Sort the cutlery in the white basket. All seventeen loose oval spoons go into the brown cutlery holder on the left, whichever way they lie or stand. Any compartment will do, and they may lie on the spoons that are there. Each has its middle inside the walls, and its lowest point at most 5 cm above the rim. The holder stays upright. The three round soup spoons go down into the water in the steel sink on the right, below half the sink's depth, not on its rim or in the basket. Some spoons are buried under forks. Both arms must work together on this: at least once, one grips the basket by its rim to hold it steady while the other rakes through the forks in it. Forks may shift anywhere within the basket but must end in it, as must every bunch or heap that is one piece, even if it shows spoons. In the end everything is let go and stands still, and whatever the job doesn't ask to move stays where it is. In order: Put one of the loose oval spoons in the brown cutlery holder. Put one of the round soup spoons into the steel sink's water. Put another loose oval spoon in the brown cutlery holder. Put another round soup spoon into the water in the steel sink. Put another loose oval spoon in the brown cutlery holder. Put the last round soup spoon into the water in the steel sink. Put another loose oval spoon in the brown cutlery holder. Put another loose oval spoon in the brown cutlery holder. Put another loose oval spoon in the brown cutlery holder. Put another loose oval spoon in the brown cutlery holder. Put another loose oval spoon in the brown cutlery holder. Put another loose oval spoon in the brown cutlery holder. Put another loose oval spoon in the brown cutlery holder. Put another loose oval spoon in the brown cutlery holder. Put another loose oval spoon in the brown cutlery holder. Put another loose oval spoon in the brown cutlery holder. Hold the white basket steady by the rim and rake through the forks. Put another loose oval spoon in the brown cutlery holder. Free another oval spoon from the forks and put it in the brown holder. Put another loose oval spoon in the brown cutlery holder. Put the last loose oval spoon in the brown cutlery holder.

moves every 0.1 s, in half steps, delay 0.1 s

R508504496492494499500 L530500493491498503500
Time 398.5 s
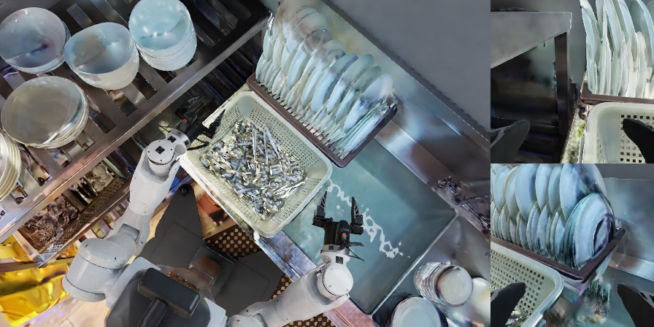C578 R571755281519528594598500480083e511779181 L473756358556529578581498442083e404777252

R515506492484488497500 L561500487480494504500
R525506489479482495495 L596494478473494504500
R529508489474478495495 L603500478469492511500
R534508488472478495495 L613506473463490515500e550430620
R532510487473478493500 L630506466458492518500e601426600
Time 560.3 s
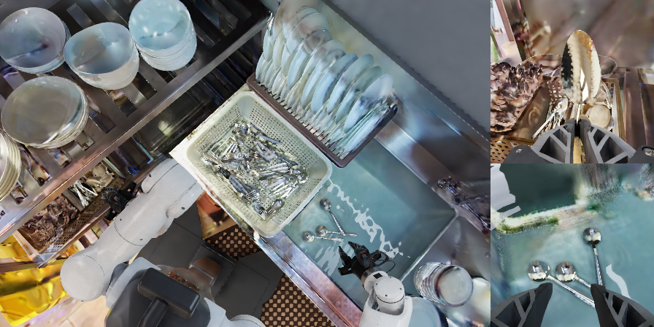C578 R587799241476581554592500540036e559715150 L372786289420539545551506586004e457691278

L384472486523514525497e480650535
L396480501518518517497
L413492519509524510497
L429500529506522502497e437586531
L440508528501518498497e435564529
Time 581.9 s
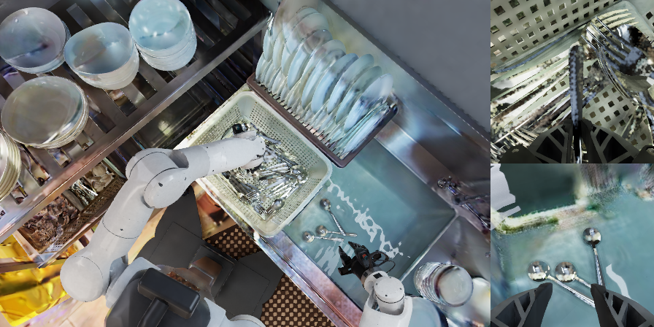C578 R587799241476581554592500540037e559715150 L494795330491596528595500530007e449682283

L500502500502502501494
L498502499499500502494
L498484499
L502468501
L517464506
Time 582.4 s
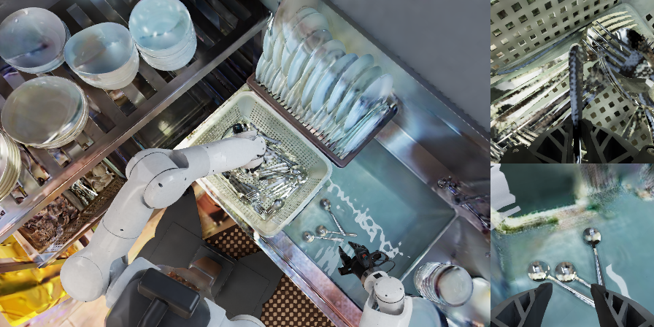C578 R587799241476581554592500540037e559715150 L494792331491595529595500530007e449682282

L527472507e499506502
L539478511e507518504
L540484513
L541486516
L542486512
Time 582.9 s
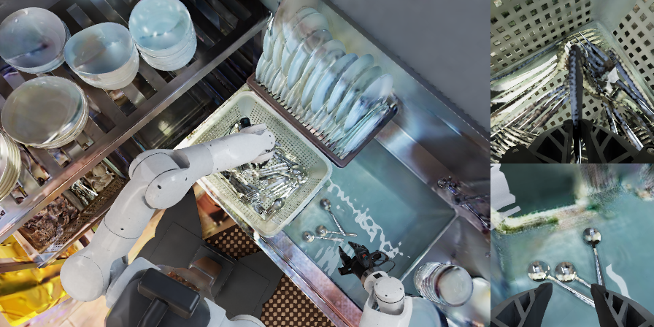C578 R587799241476581554592500540037e559715150 L502786334490595528595501530007e451685282

L542486512
L542486514
L527480509
L512472502
L504454499e484478505
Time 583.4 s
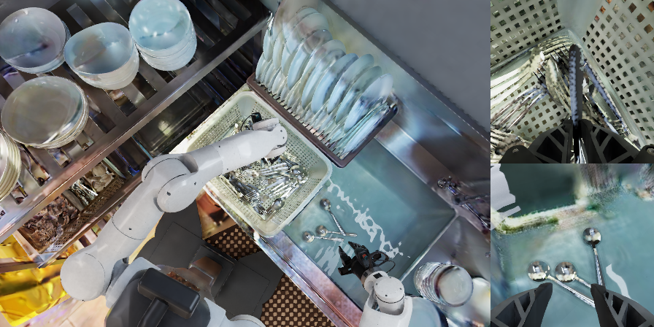C578 R587799241476581554592500540037e559715150 L509782336490595528595501530007e454688281

L503440499e481472506
L489426496501490498494
L476418490499482497494
L460434487497472497494
L451454483496466499494
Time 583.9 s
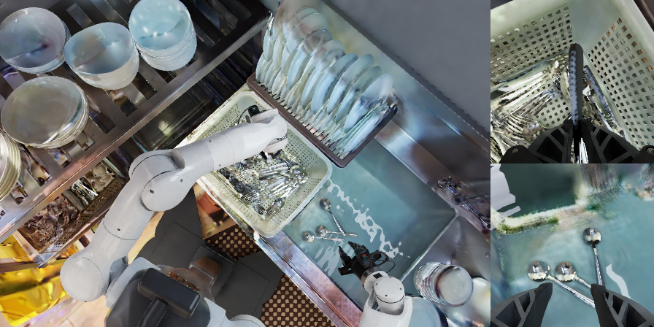C578 R587799241476581554592500540037e559715150 L505764335489596527591499542007e449679281

L452470480496468501494
L459472484496472499494
L467480487498478499494
L474484489498482499494
L486492491498492499494
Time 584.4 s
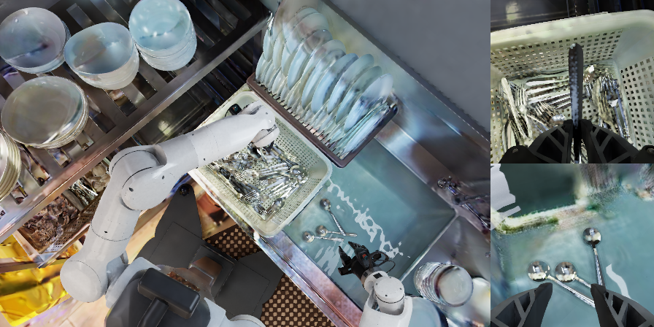C578 R587799241476581554592500540037e559715150 L495758331484597520578500563007e442672281

L496496499
hold
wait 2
L470502477503496503494
L438500458504494506494
L407500437505492510494
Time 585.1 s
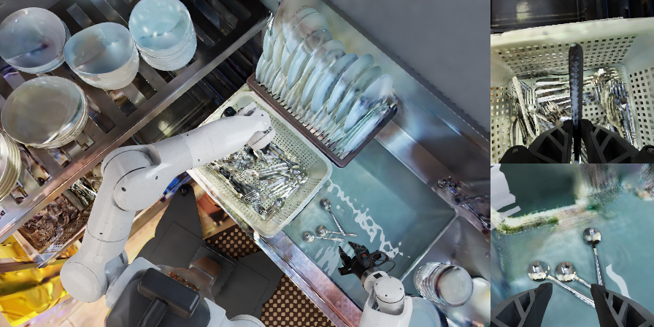C578 R587799241476581554592500540037e559715150 L488757328482596522576499565007e437666279

L396502427504490512494
L388502420504490512494
L387502422506490513494
L385508427508490515494
L384516431508490515494
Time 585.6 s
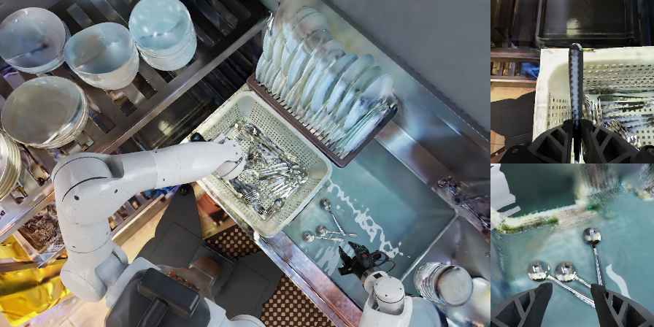C578 R587799241476581554592500540037e559715150 L461757310470592526569502573007e422653271

L379528440507490517494
L378536448508492520494e487480470
L379548459509492522494e511488479
L379552470511492525494
L380562474510492527494
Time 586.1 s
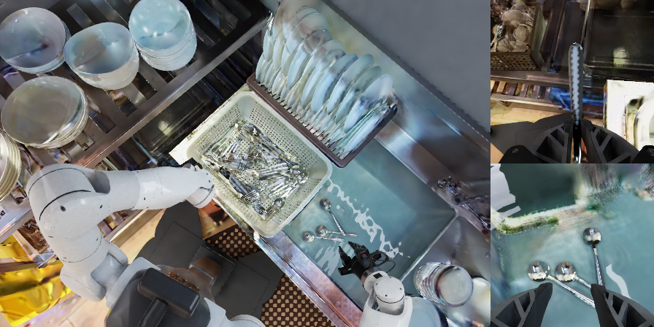C578 R587799241476581554592500540037e559715150 L432767299454583531562505579007e419651268

L384568476508494526494e553532531
L384568476508494526494e564544536
L382564481509494528494
L377556477511496529494
L376548473513496530494e592586533
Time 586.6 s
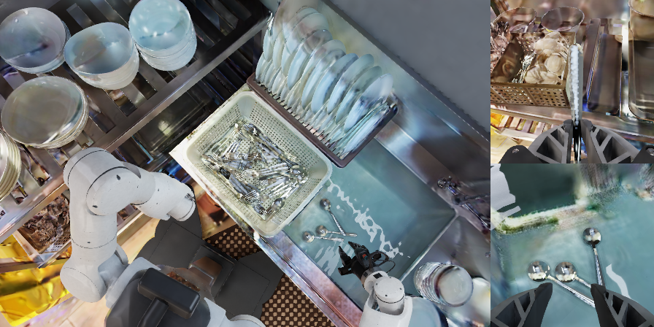C578 R587799241476581554592500540037e559715150 L403784295435567536555509583007e433665278

L371526476520498534494e606602519
L371514476524500536494
L372496474526504536494
L377484476526506536494e582652488
L381474477526506534494
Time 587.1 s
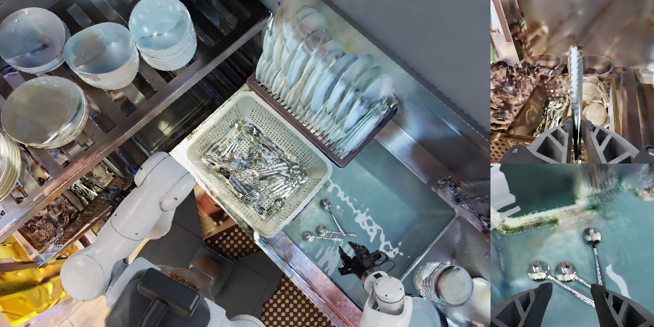C578 R587799241476581554592500540037e559715150 L373787289420538547552506585007e453692282

L387472479529506533494
L397480499523514527494e470646520
L406490517517520518494e433626535
L414492524511518510494
L432500534503522503494
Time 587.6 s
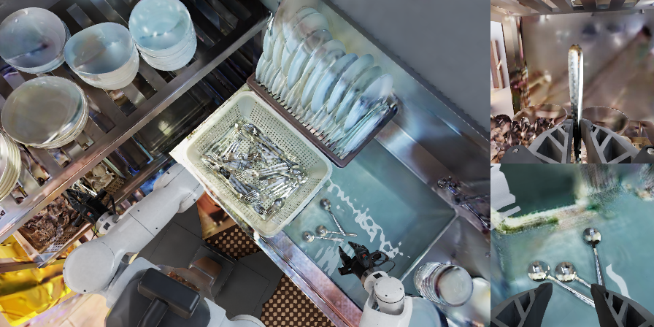C578 R587799241476581554592500540037e559715150 L344782289422508562563500578007e451729284

L449514531497516497494
L461524523491510490494
L477536518486504485494
L484538509482498483494e494496506
L490548511480496478494e497486509
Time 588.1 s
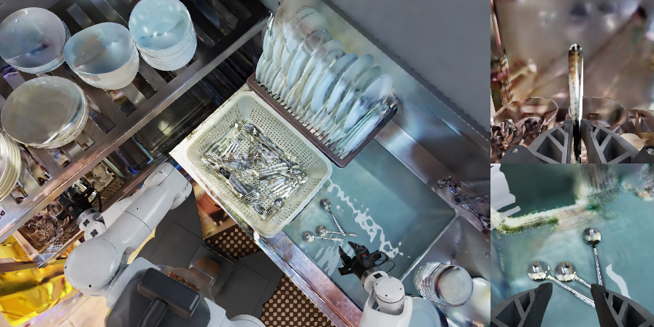C578 R587799241476581554592500540037e559715150 L335790294429523566568500573007e442737287

L489554513477496475494
L484554511477494475494
L485554512477494475494
L487546513480496478494
L489540513483496482494
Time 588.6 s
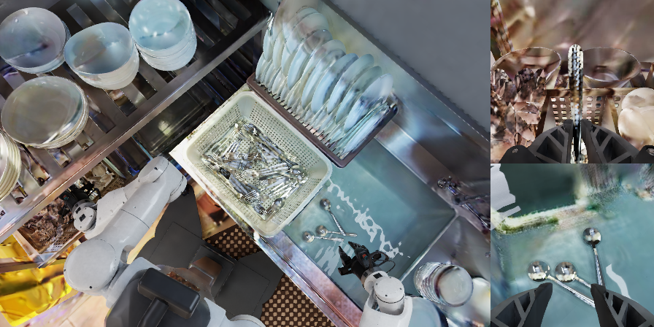C578 R587799241476581554592500540037e559715150 L333805297435553555565502576007e439733291

L490534509486496485494
L492530510487498487494
L493524508489498490494
L493520508491498490494
L493518508492500491494
